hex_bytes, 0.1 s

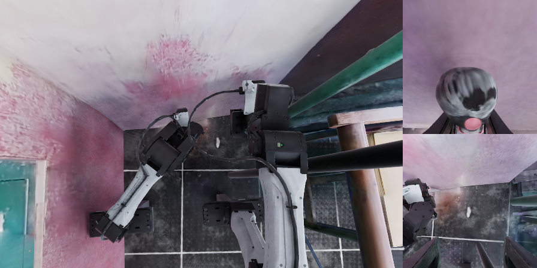R 137 571 143, -4 89 45, 100 0 8, 53. L -66 963 235, -20 55 81, 98 6 20, 26. Camera 1132, 3 99 16, 100 -3 0

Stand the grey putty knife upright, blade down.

8008008008008008007648108058068028097FFFFF
